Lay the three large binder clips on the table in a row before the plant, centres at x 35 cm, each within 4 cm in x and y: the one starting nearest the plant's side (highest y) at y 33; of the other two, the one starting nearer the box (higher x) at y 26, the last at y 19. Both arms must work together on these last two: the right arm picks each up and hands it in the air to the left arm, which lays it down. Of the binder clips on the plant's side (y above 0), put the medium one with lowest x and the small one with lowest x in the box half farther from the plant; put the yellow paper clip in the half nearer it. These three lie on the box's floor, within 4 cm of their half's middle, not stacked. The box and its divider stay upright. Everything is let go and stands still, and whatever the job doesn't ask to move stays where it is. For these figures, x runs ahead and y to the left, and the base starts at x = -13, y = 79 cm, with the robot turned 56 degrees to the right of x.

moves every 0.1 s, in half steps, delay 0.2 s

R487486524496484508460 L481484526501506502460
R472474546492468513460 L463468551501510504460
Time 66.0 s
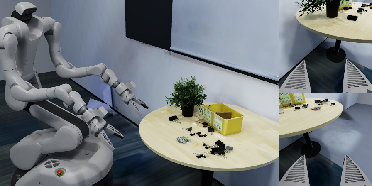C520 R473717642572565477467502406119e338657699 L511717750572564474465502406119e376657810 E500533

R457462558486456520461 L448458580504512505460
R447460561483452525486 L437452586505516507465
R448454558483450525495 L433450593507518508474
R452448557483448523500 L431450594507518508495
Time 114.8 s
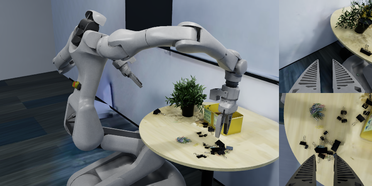C520 R599685604489599498573509567061e545568558 L504680777565576503504500400040e379622737 E500533

hold
R500498504
R500498504
R498498504
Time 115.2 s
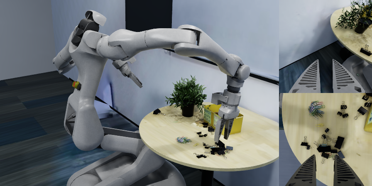C520 R598688601487599500578510562061e544570555 L504680777565576503504500400040e379622737 E500533

hold
hold
hold
hold
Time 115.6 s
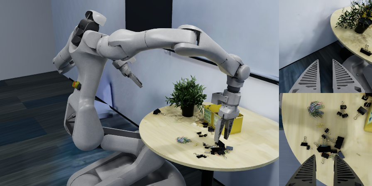C520 R598688601487599500578510561061e544570556 L504680777565576503504500400040e379622737 E500533

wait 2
R498516504495500506500
R496534507492500512500
R490546502493498510500
R487544496495498506500
R492534498e510502516
R496528500e507496512
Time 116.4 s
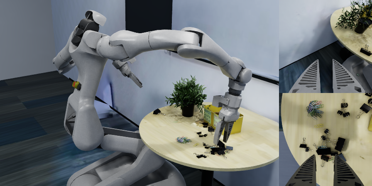C520 R597693602482598496578517560061e548573562 L504680777565576503504500400040e379622737 E500533

R498518499
R497516501
R496514498
R497512496
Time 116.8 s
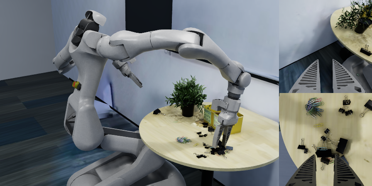C520 R597698602481598496578518560061e549574564 L504680777565576503504500400040e379622737 E500533

R499508497500498500495
R499506497500498500495
R499504497500498500495
R499504497500500500495
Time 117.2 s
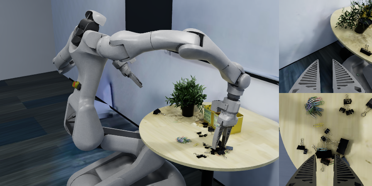C520 R596699602481598496578518560057e549574564 L504680777565576503504500400040e379622737 E500533

R499504497500500500495
R501504498500500500495
R501502498500500500495
R500500500500500500495
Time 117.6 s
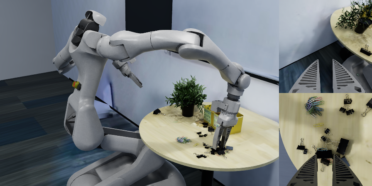C520 R596699602481598496578518560049e549574564 L504680777565576503504500400040e379622737 E500533

R500500500500500500495
R500500500500500500495
R500500500500500500508
hold
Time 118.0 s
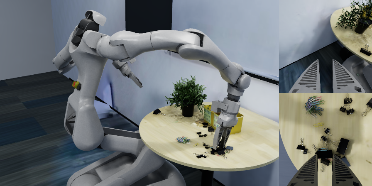C520 R596699602481598496578518560047e549574564 L504680777565576503504500400040e379622737 E500533

hold
hold
R498498499504500497500 L508496461499508502500
R498494499504500495500 L514490425499516502500
R498490499506500496500 L519486389501524503500
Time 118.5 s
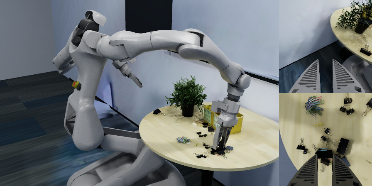C520 R596699602481598496578517561047e549574563 L505680776565576502503500400040e379622737 E500533

R502488496506500496500 L519486374501526503500
R501488498507500495500 L521484370499528502500
R500488500508500493500 L524482374502526501500e516490521
R502486501509502486500 L527480375502526501500
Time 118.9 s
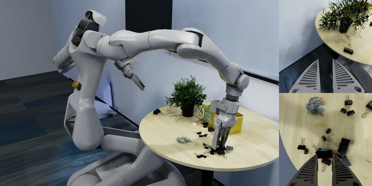C520 R595698601483599500578513561048e546573559 L508677754564577492487500401040e380621739 E500533

R504486500511504481500 L528482378502526501500
R505484504514502480500e445516431 L539480383502524501500
R508482506514502480500e438532432 L541482389504524502500e573440574
R516486508511504483500 L553482392506524501500e601448576
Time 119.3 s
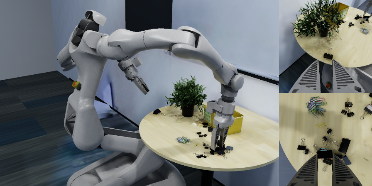C520 R594697600493600506578502562048e540571550 L514674726560577479469499405040e387618746 E500533

R533488510505504485500 L564478396507524499500e628462571
R539488506501502485500 L579468412507522495500
R534492503498500486500 L592460420506520492500
R521492503498500486500 L595456415504518491500e663486531
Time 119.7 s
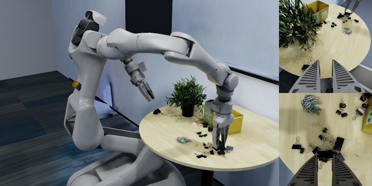C520 R598695602504599511578490561048e533575542 L521676699552580468452496412040e407611758 E500533

R509494500497500483500e473522478 L595454411504518491500e665488514
R505492503498500481500e465530472 L597454407503518490500
R499492506501502485500 L593458396502522492500
R500490504499502484500 L573470400500520496500e637478471
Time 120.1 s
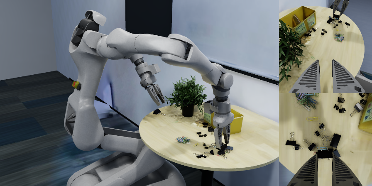C520 R601695601515598509576483563048e530577540 L535673679547580463440498420040e438610763 E500533

R506488505500502482500 L565472412500518496500e612468470
R507486508501500480500 L545474453500508496500
R507486508501500480500 L521480484
R510484512502502487500 L505494498
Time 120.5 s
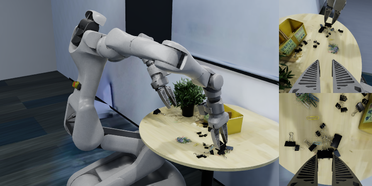C520 R600695601525596507574476563048e523581536 L547670661543580457430499428040e462608758 E500533

R508488506 Le501480507
R505494498 Le501480507
R504494497 L507492504
R504496497
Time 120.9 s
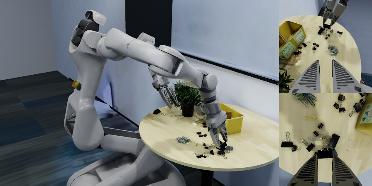C520 R600694602532594508572471563048e519585534 L548669660543579457430499429040e465606758 E500533

R503496499
hold
hold
hold
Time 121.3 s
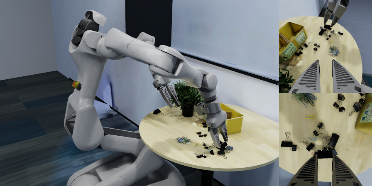C520 R601694602532594508572470563048e519585534 L548668660544579457430500428040e465605758 E500533

hold
R486472520502498505500
R471446537504496511500
R448448575511492519500
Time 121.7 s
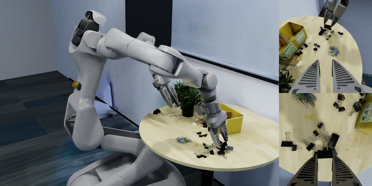C520 R600693602531595507572471563048e520584534 L549668660544579457430500428040e465605758 E500533

R428462601515490525500
R407486599512488530500
R402494597509486531500
R406490597510486529500
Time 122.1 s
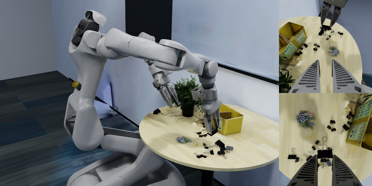C520 R590682618518597516574476563048e525579537 L548668660544579457430500428040e465605758 E500533

R408488597510488529500
R420490586509490527500
R430494575509490522500
R460500541506494514500
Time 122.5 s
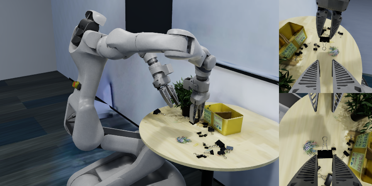C520 R571677639496597525573485567048e534572544 L548668660544579457430500428040e465605758 E500533

R485504513502498505500
R496502503
R496500503
R498502504
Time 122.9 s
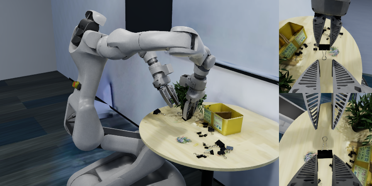C520 R565677646488595528571489569048e538571548 L548668660544579457430500428040e465605758 E500533

R498502504
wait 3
L512524493496504494500
L525548485491506487500
L511558478490504493500
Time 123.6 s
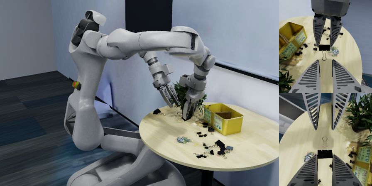C520 R565677646487595528571489569048e538571548 L550669660545578457430501429040e464605758 E500533

L504548478494502499500e496496505
L510528485e511478505
L523504502
L516502503
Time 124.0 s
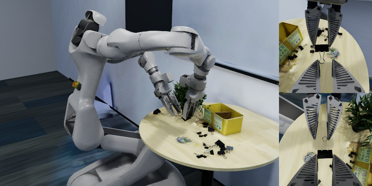C520 R565677646487595528571489569048e538571548 L552679655546574451427500431040e461610758 E500533

L508504502
L504502500500498500468e505488503
L504502500500500500468e505486504
L507496504500500500487
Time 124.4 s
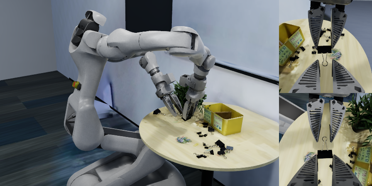C520 R565677646487595528571489569047e538571548 L554679655547574452428501431031e462609758 E500533

L503498504500498500490
L501500503500498500490
L498502499500500500490
hold
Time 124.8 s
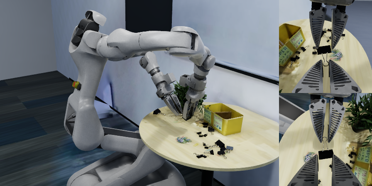C520 R565677646487595528571489569045e538571548 L555679655548574452428501430019e462607758 E500533

hold
hold
hold
R500500500500500500519
R500500500500500500519
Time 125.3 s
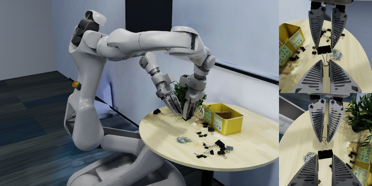C520 R565677646487595528571489569045e538571548 L554679655548574452428501430019e462607758 E500533

R500500500500500500510
hold
hold
hold
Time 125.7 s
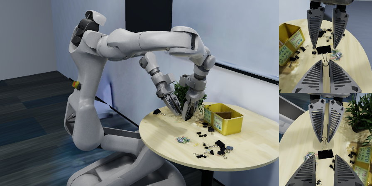C520 R565677646487595528571489569063e538570548 L554679655548574452428501430019e462607758 E500533

hold
R505466489
R511432478
R534452467498478495500 L483502530500498500490
R555488460494456490500 L468504560499496502490
R562522455491448491500 L479526592502486505490e433472532
R558540455490446493500 L497546610504478506490
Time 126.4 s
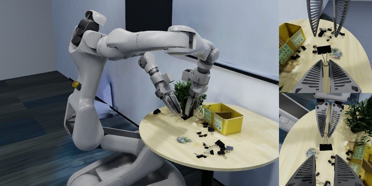C520 R569669642487596526563488576063e537569547 L552679659548573452429501430019e459606760 E500533

R552550452490446493500 L505552614504476506490
R551550454488446492500e539502557 L506554616504476506490
R554550457490448493500e540508564 L510556598502480505490
R558548455490446493500 L512558581500484504490
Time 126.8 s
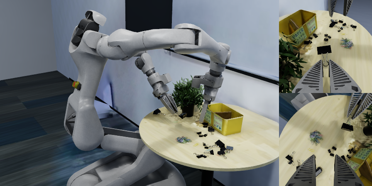C520 R582675633486598515529490595063e544569556 L552687679552576461439501421019e447603765 E500533

R560552454490446493500 L510552547501490503490
R559556451490448493500 L511546523
R554554453489454495500 L505530504
R545548458490460497500 L503518499
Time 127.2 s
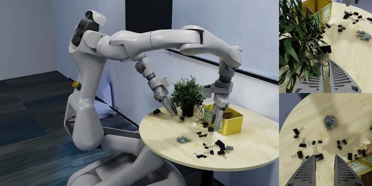C520 R596684624490599504491495599063e551574569 L554697693554577467446501416019e443603765 E500533

R519532476494478499500 L501510498
R494518490496494503500 L501508498
R498504499 L500504500497500501514
L498502499497500501512
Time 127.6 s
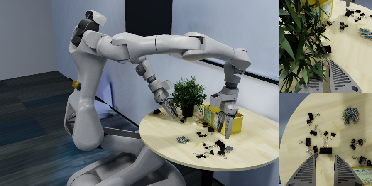C520 R603691618493600497469500595063e555581579 L555701694554577467447501415019e444605765 E500533

L499502502500500500509
hold
hold
hold
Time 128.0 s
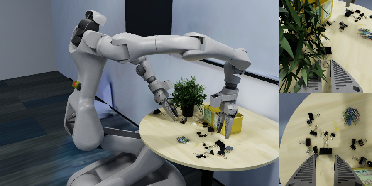C520 R603691618492600497468501595063e555582579 L555701693554577466447500415029e443604765 E500533

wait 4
R501518503 L487464509
R500538504 L474428516
R498540504 L472394515
R499534502 L474380507502502501500
R502524501 L486404455504512502511
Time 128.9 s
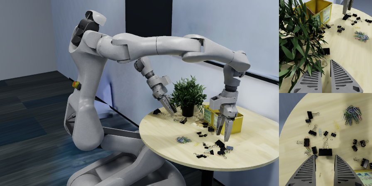C520 R603695618492600497468501595063e555584580 L552691694554577465447499415029e441600766 E500533

R502520501 L497434410504518500511
R504512502 L500448373503522499506e594524481
R504508500e501490498 L501456367502522501500
R506504501501500498495e501486498 L500464377502522501500
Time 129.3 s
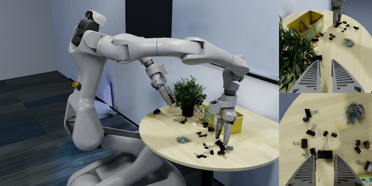C520 R602700618492600497468501595063e555586581 L549675683550578463441500420039e446595767 E500533

R511494505502500496495 L504466395503520499500
R507494504502500496495 L504478442501510498500e555478482
R505498498501500498495 L503486479e520476496
R509498495498500499495 L507486499
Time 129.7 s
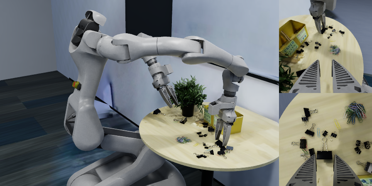C520 R602701619492600497467500595057e555585581 L548670661543579458431499428039e463597761 E500533

R503500499500500500495 L503494499
R493502501500500500495
R496502498500500500495
R504498500500500500495
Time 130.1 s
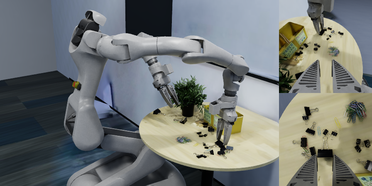C520 R603701619493600497467500595050e555585581 L549668660544579457430500428039e465595761 E500533

R504498500500500500495
R496502503500500500495
R497502501500500500508
hold
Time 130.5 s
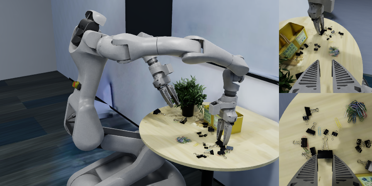C520 R603701618493600497468500595048e555585581 L549668660544579458430500428039e465595761 E500533

hold
hold
R494462508502508501500
R484424514501514503500
R464428529501534507500
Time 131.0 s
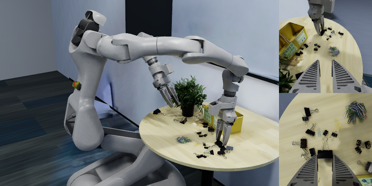C520 R602700619492600497469500595048e555584580 L549668660544579457430500428039e465595761 E500533

R444450546502552510500
R434464548502558510500
R433464552504558511500
R433464552503558512500
